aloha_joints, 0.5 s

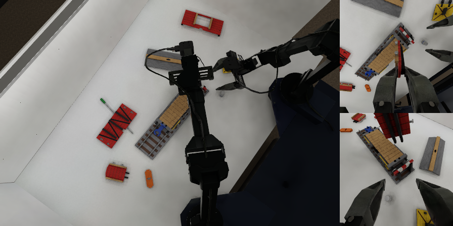R joints -1 1 70 -67 -38 25, 263 -171 108, 49 58 -65, 76 -65 -1, 69. L joints -46 28 -18 -5 83 2, 314 -60 203, -11 -2 -99, -73 -68 10, 12. Camera 177 251 1280, 13 -17 -98, -80 -60 0
[-0.805, 0.496, -0.307, -0.094, 1.450, 0.028, 0.18, -0.011, 0.009, 1.216, -1.161, -0.668, 0.428, 0.99]

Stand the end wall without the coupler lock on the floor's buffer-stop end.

[-0.803, 0.625, -0.488, -0.175, 1.577, -0.346, 0.00, -0.011, 0.009, 1.216, -1.161, -0.668, 0.428, 1.00]
